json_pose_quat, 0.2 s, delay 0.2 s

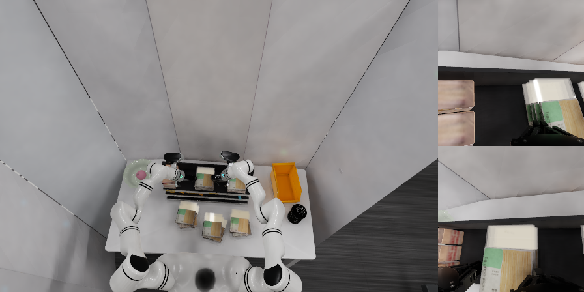R 501 -1 195, 22 39 -90, 7 -92 -38, 0. L 501 113 195, 31 -41 -86, -15 -91 38, 0. Camera -99 -35 1416, 56 2 -83, 5 -100 1
{"right": {"position": [0.501, -0.001, 0.195], "rotation": [0.199, -0.973, -0.013, -0.113], "gripper": 0.000}, "left": {"position": [0.501, 0.113, 0.195], "rotation": [0.204, 0.964, -0.041, 0.167], "gripper": 0.000}}

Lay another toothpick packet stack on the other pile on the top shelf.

{"right": {"position": [0.500, -0.001, 0.186], "rotation": [0.210, -0.971, -0.015, -0.114]}, "left": {"position": [0.501, 0.115, 0.185], "rotation": [0.213, 0.962, -0.042, 0.167]}}
